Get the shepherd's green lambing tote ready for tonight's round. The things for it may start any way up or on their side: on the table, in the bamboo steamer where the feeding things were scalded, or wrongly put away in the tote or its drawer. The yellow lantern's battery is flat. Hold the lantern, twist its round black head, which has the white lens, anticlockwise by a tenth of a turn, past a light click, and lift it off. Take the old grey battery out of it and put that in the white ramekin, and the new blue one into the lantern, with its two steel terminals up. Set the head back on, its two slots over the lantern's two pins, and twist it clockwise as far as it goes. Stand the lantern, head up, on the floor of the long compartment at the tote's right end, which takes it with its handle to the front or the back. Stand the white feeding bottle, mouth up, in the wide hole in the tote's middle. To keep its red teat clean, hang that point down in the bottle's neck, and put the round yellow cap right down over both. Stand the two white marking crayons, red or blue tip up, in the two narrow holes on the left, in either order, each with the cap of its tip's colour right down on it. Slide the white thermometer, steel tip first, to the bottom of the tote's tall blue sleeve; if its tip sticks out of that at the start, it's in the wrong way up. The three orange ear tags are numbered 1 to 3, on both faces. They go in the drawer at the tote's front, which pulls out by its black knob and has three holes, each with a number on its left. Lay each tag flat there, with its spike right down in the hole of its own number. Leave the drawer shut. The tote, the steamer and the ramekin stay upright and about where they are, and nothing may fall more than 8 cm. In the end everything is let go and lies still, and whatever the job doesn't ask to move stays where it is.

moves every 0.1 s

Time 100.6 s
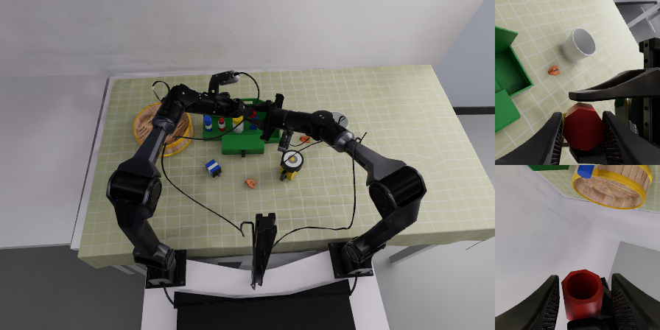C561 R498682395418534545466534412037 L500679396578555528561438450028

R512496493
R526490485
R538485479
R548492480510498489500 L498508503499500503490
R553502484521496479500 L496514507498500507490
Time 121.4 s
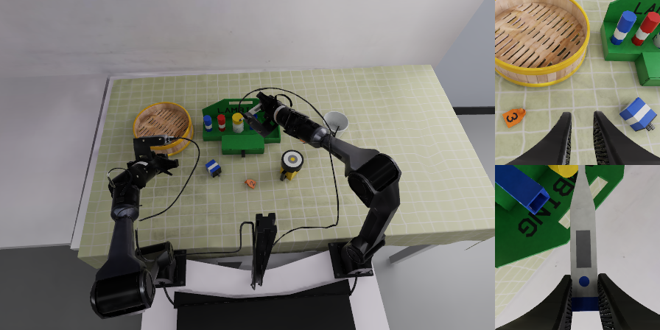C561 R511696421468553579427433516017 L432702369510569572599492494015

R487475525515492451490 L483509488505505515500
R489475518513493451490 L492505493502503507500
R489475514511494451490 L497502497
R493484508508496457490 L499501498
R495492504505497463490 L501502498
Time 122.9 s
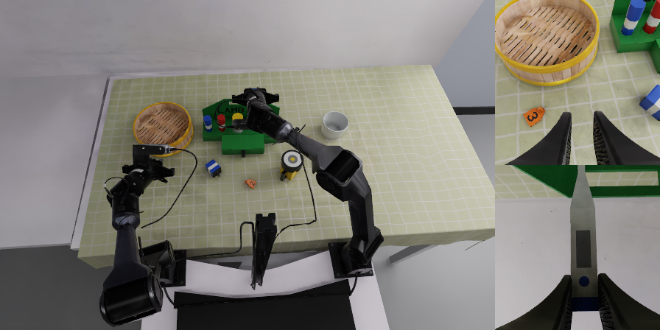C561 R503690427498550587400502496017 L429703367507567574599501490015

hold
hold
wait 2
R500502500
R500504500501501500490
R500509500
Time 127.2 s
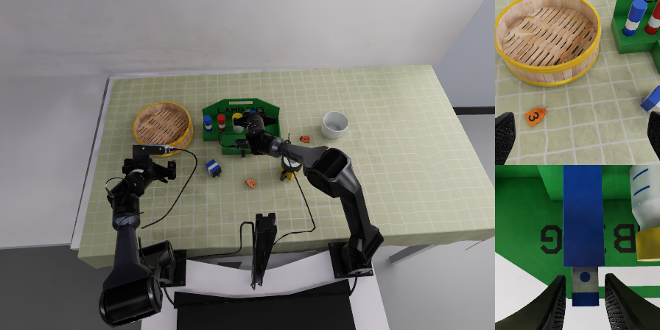C561 R503717426497548588400502496028 L429703367506567574600501491097

R505472477499503502500 L507498505498503499500
R510462468498505504500 L513495511497507499500
R537461475494516515500 L531489524494514499500
R562464485492526526500 L546486533491520499500
R578472491490534534500 L563488538487525499500
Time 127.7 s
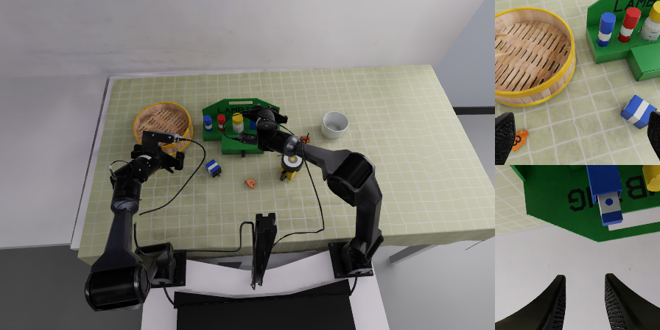C561 R515700419503552586402483514028 L440698375518570569597501475097

R584477491490537538500 L572491539486526500500
R578480484491537540500 L580498533485526502500
R570481479492536541500 L583502528486525504500
R562482473493534542500 L584509519487523506500
R556482470494533543500 L584513513488521507500
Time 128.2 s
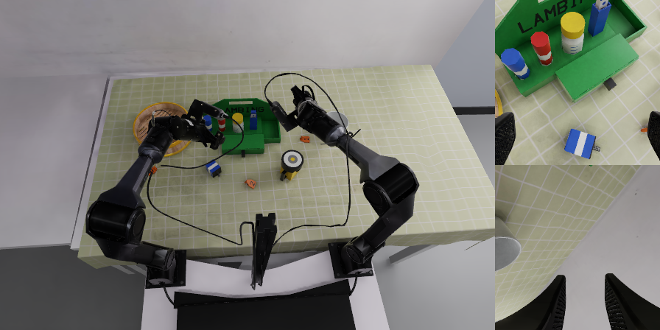C561 R548689413513566574443443560028 L473698389536581546582496442097

R547486465495532544500 L584518505489519508500
R541489462496532545500 L584520499490518509500
R532502458495531546500 L583523491491517509500
R526513457494530547500 L581525485492516510500
R519522457495530547500 L577528477494515510500
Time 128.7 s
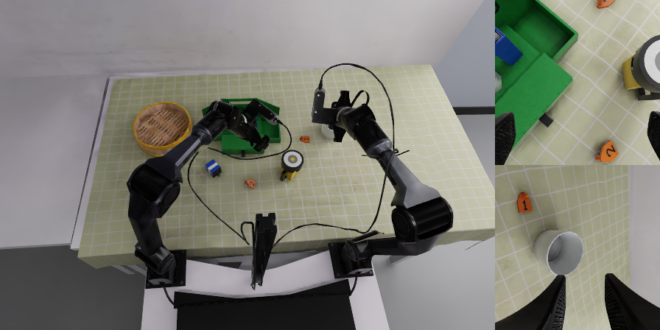C561 R567688396502576565514436575028 L509705388537589527564497424097

R514525459497531546500 L575529473495514510500
R510524463499533545500 L563528471496511510500
R510522466500534545500 L553525472497509509500
R509519470502535544500 L534519479498506507500
R509517472504536543500 L521514486499504505500
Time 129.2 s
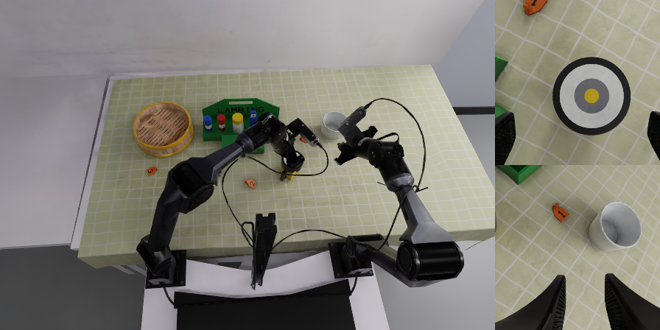C561 R573700378487576564577467555028 L533715378531593519552500415097

R508513478505534537500 L508508493499502504500
R509511483505531532500 L502505498
R507506491504523523500 L499503500
R505503495504516517500 L498503500
R503499500503509509500 L498504499
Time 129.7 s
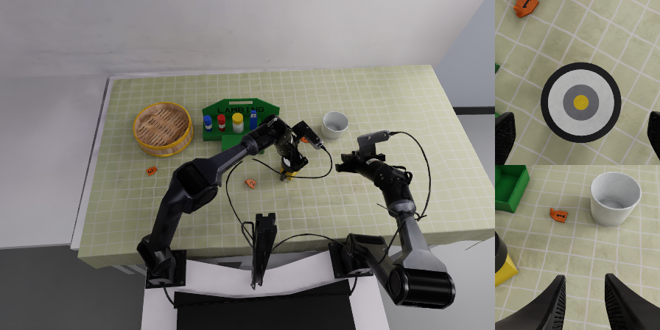C561 R576705371485569570597497524028 L535716377530593519551501414097

R501498502503505505500 L497504499
R501497504502502502500 L498503499
R501497504 L499502500
R500497504
R500497504
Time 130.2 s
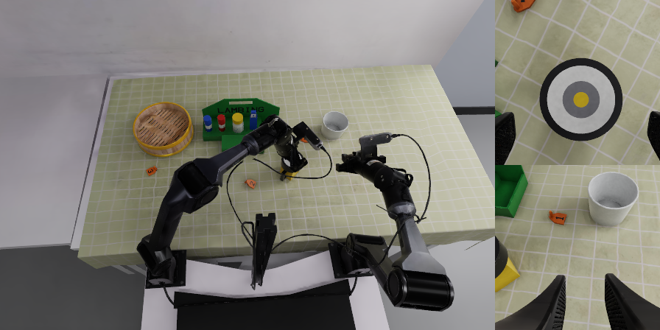C561 R576705371485568572598499521028 L535717377529594518551501414097

R500498504
R500498503
R500499502
hold
hold
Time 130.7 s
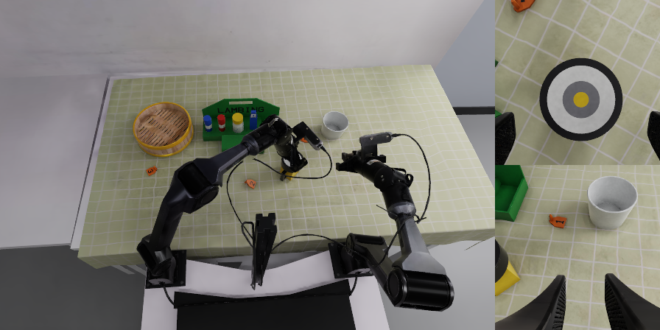C561 R576704371485567573598499521028 L535717377529594518551501414097

L502508502
L505516504
L509525506500499499500
L511532508
L510528507
L508522506
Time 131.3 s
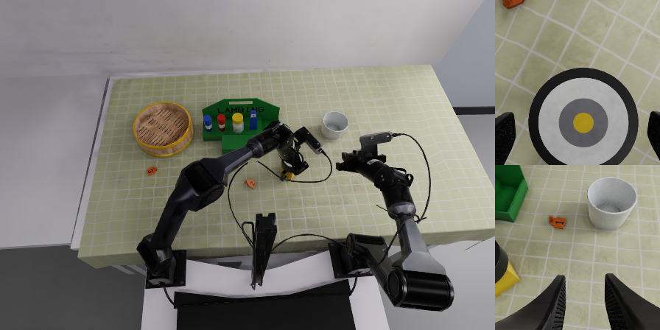C561 R576704371485567573598499521028 L537726379528594517551500414097

L505512504
L503505503
L502502502
L501501501
L501501501
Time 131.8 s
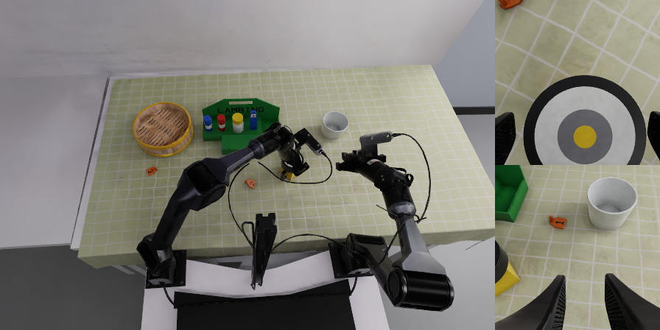C561 R576704371485567573598499521028 L538729379529594518552500414097

hold
hold
hold
L500500500500500500460
L500500500500500500460
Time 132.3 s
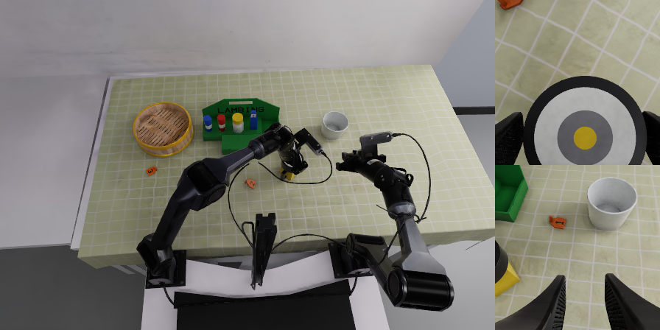C561 R576704371485567573598499521028 L538729379529594518552500414080

L500500500500500500460
L500500500500500500460
L500500500500500500460
L500500500500500500460
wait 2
L500492500
L499484500
